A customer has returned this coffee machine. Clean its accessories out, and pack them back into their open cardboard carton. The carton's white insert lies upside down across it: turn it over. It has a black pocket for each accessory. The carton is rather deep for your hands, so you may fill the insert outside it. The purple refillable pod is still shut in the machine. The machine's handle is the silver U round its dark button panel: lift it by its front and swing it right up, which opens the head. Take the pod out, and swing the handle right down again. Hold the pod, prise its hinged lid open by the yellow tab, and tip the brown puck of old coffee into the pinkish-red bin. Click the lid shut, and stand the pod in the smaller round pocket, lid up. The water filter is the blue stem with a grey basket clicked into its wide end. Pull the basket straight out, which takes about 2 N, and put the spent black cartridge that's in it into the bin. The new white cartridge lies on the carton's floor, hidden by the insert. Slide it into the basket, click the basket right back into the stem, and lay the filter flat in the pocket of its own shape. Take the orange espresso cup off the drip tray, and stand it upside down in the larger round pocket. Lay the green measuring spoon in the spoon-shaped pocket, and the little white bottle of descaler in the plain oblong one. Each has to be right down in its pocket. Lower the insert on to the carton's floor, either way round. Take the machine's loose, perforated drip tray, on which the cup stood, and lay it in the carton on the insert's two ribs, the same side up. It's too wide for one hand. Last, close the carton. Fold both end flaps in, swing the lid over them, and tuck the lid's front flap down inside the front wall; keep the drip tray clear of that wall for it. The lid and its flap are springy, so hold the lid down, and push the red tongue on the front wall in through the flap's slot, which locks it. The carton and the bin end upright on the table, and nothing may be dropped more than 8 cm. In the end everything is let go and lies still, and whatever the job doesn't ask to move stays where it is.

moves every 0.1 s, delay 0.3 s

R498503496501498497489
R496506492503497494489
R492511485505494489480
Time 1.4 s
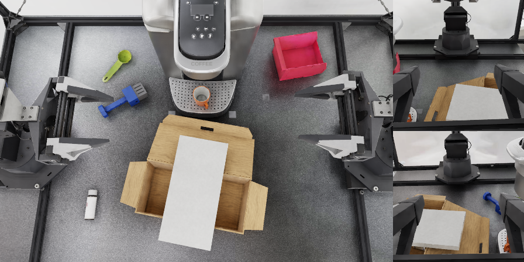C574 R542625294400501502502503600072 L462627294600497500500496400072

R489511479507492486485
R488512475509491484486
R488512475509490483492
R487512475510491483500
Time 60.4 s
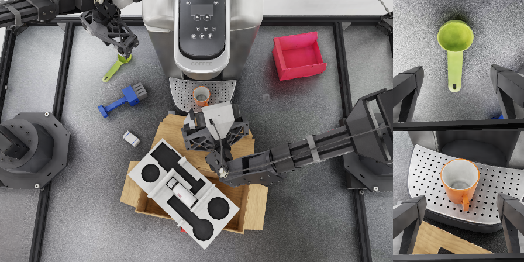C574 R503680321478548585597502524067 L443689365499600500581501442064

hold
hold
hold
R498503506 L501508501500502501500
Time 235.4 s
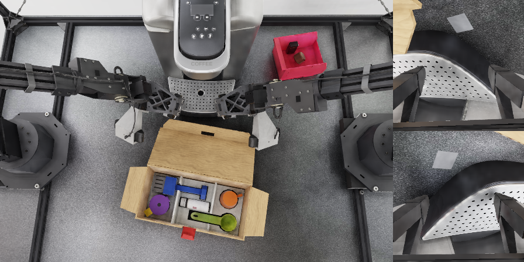C574 R519699328461589525411470466062 L482696329541589520415529545061

L505501502
L505499502
L504499502
L504499502
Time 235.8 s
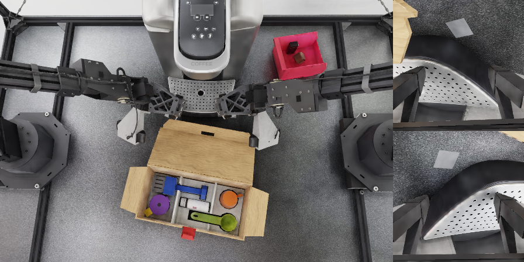C574 R520699328461589525411470466062 L483698329541589520415529545061

L504499502
L503500502
L502500501
hold
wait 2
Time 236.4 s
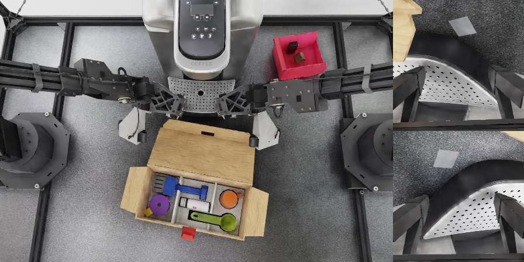C574 R520699328461589525411470466062 L484698329542589520415530544061

R495500502 L501500502
R491500505499499500500 L502500504500499500500
R487499505 L506498503
R487499505 L508497501
R487499503 L509497500
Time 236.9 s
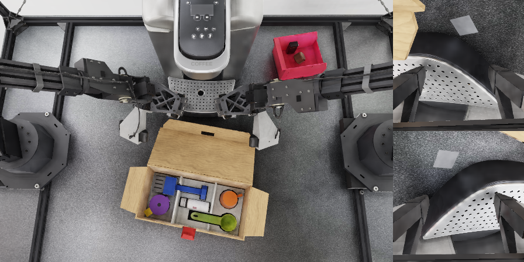C574 R519698328460589524412470464062 L484698330542588520415530543061

R486499502 L510497498
R488499502 L510496498
R489499502 L509496498
R489498502 L509496498501502498500
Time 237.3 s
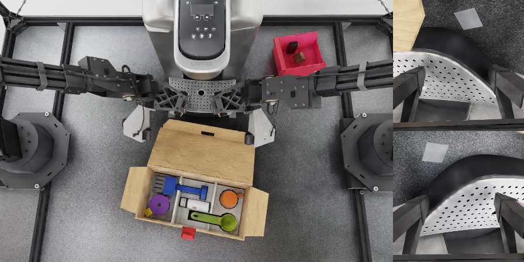C574 R517698329462590524410471466063 L486698331540589521414529541062

R489499502 L508496498501502498500
R488499502 L508496498501502497500
R488499502 L508496498501502498500
R489495499501498502500 L508493497501502498500
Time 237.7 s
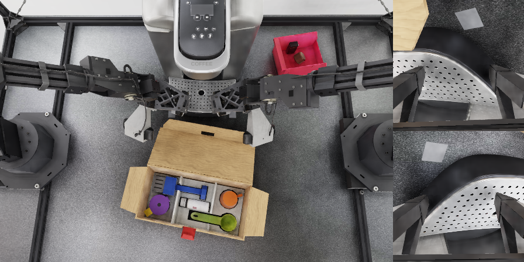C574 R517698329463590524410472467063 L486698331539590521413529540062

R489492499501498502500 L508490495501502498500
R489490497 L508487494501502498500
R488487496501499503500 L509484493501503497500
R489485494501499503500 L508482492501503497500
R489483494501499503500 L508480492502503497500
R488485494501498504500 L508483493502503497500
R489489496501499504500 L508486493502503497500
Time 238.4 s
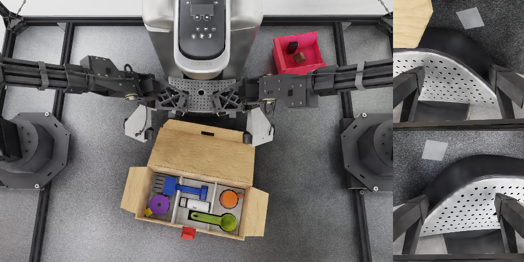C574 R517697329464590524410473466063 L486697330539590520413529540062

R489490497501499504500 L509488494501502496500
R489491497501499504500 L508488494501502497500
R489491497500498503500 L508488494501503497500
R489491496500498503500 L509488494501503497500
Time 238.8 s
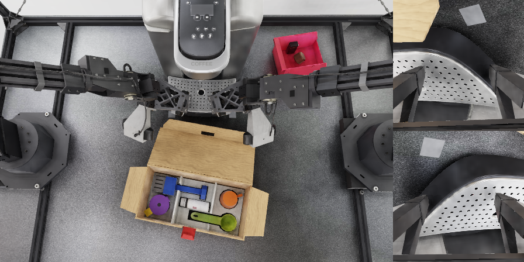C574 R517696328464590524410473466063 L486695330538590521413528540062

R490491497501499503500 L509490495502503496500
R491493498501499503500 L508492496502503497500
R490493498501498503500 L508492495501503497500
R490493497501498503500 L507493495501502497500
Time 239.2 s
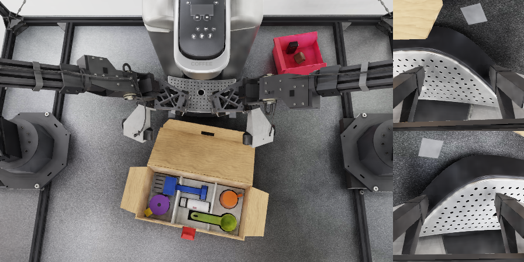C574 R517695328464590524410473467063 L486694330539590521413528540063

R490493497501498503500 L508492495501502497500
R490493497501498503500 L508493495501503497500
R490493497501498503500 L508493494501503497500
R490493497500498503500 L507493495501503497500
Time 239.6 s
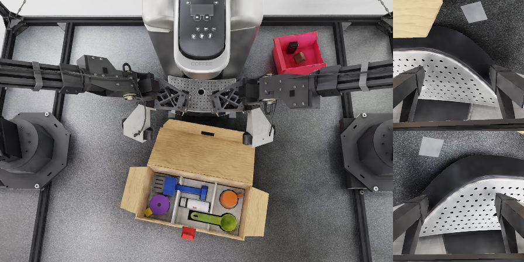C574 R517695328464590524410473467063 L486694330539590521413528540063

R490493497500498503500 L507493495501503497500
R490493497501498503500 L508493495501503497500
R490492498501498503500 L508493495501503497500
R490492498501498503500 L508493495501503497500
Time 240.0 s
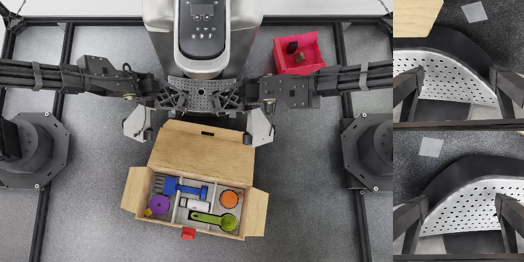C574 R517695328464590524410473467064 L486694330539590521413528540063

R490487496501499503500 L508488493501503497500
R490482494501498503500 L507483492501503498500
R490479493501498504500 L507480490501503498500
R490479492501498504500 L507479490501503498500
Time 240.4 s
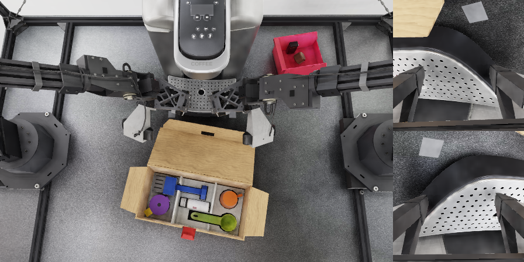C574 R517695328465590524410473467064 L486694330539590521413529540063

R490478492501498503500 L507479490501503497500
R490478492501498503500 L508479490501502497500
R490478495500498503500 L508478493501502498500
R490478496500498503500 L508478494501502498500
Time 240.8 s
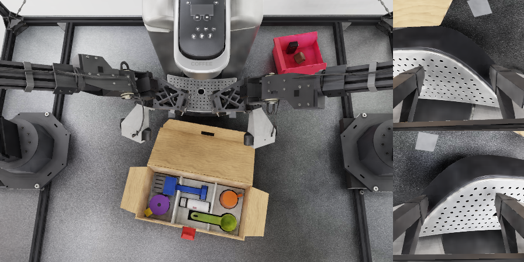C574 R516690326464590524410473467064 L486689328539590521413529540063

R490477497501498503500 L508478495501503497500
R491477498501499503500 L508477495501503497500
R491483497501498503500 L508483495501503497500
R490487497501498503500 L508488495501502497500
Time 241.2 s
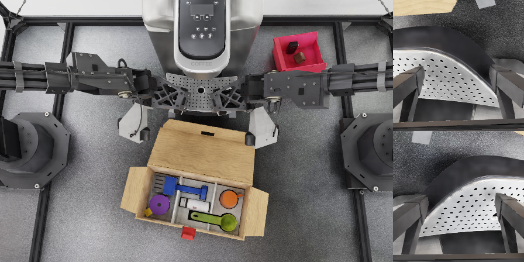C574 R516685326464590524410473467064 L486684327539590521413528540063

R490491497501498502500 L508492495501502498500
R490492497501498503500 L508493495501503498500
R490493497500498503500 L508494495501503498500
R491494497500498503500 L508494495501502497500
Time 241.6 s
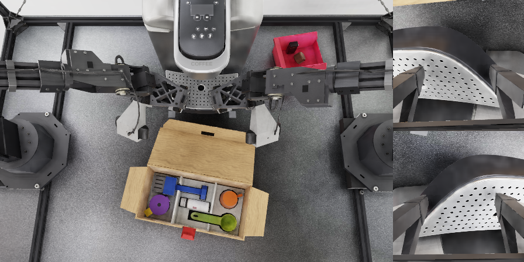C574 R516683326464590524410473467064 L486681327539590521413528540063

R490493497501498503500 L508494495501502497500
R491494498501498503500 L508494495500503498500
R490493498501498503500 L508494495500503497500
R491494497501498503500 L508494495501502497500
